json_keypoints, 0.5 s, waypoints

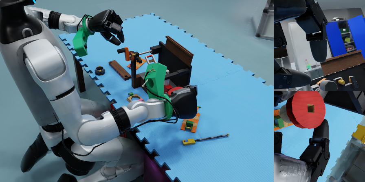R 358 -183 131, 43 74 -52, 90 -32 29, 48, tips 3 57 128, 0 114 121, -42 46 51. L 307 78 205, 57 -45 -68, -12 78 -62, 24, tips -5 -72 128, -6 -103 123, -46 -48 60. Camera -94 -681 655, 41 67 -62, 85 -53 0
{"right": {"points": [306.0, -271.4, 193.6, 327.0, -171.9, 121.4, 388.4, -194.0, 140.9], "thumb": [3.5, 56.8, 127.6], "index": [0.4, 114.4, 120.8], "middle": [-42.2, 45.9, 51.0]}, "left": {"points": [237.9, 132.2, 287.4, 303.9, 95.0, 191.7, 309.4, 60.5, 219.2], "thumb": [-4.9, -72.3, 127.9], "index": [-5.7, -103.3, 122.7], "middle": [-46.1, -47.8, 60.0]}}

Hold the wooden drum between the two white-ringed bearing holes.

{"right": {"points": [309.1, -224.0, 272.0, 369.8, -158.0, 191.6, 384.9, -159.2, 204.6], "index": [0.3, 114.4, 120.8], "middle": [-42.2, 45.9, 50.9]}, "left": {"points": [296.2, 163.1, 307.5, 330.7, 98.5, 208.9, 358.1, 75.8, 247.2], "thumb": [-5.0, -72.0, 127.9], "index": [-5.6, -102.8, 122.6]}}
